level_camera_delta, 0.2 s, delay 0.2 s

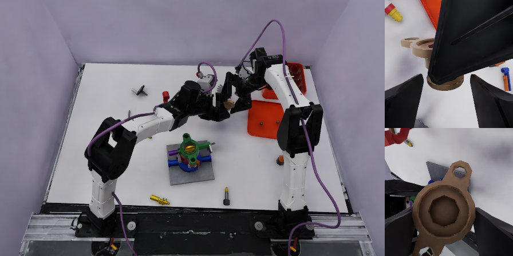R 130 805 577, -66 75 4, 75 66 -6, 68. L 113 815 551, 79 43 44, 62 -56 -55, 59. Camera 965, 0 86 51, 100 0 0

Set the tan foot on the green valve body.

R500500500500500500459 L507507506502498501499
